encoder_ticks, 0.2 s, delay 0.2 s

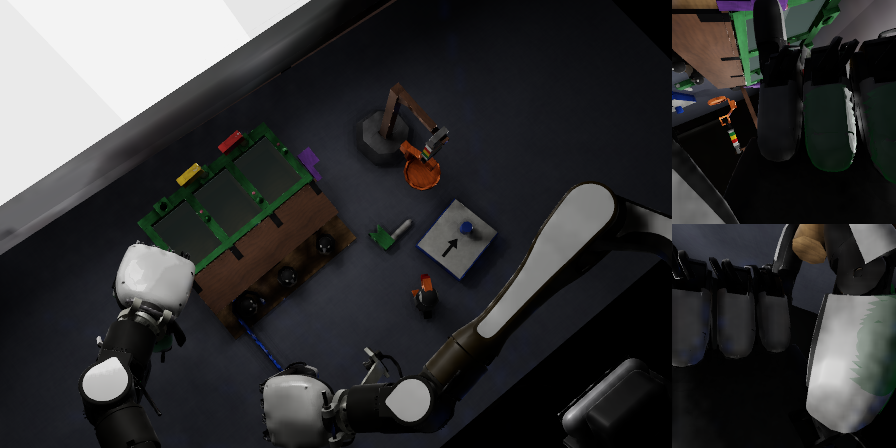R joints -22 -116 65 -81 -43 1, 296 198 52, -20 15 -97, -66 -75 2, 20, tips 30 96 69, 32 50 73, 19 75 5, 35 73 -7, 50 72 -24. L joints 28 -63 100 92 -38 -10, 535 273 88, -23 -24 -94, 73 -68 -1, 65, tips 37 -123 67, 38 -34 72, 19 -76 8, 34 -74 -5, 46 -74 -24. Camera 274 178 1218, 17 -14 -97, -62 -78 0
1795,725,2787,1126,1556,2062,20,30,96,69,32,50,73,19,75,5,35,73,-7,50,72,-24,2361,1329,3183,3100,1614,1931,65,37,-123,67,38,-34,72,19,-76,8,34,-74,-5,46,-74,-24

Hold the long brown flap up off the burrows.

1798,727,2789,1133,1557,2057,0,30,96,68,32,49,73,19,75,5,35,73,-7,50,72,-24,2374,1424,3047,3066,1653,1950,70,37,-123,67,38,-34,71,19,-76,8,34,-74,-5,46,-74,-24
